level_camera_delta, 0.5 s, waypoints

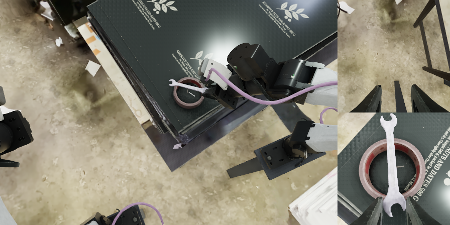R 111 646 279, -60 77 21, 34 0 94, 23. L -324 517 134, -15 90 42, 92 -2 38, 30. Camera 814, 0 95 31, 100 0 0

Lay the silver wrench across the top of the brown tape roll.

R503521500499499499495 L500500500500500500499
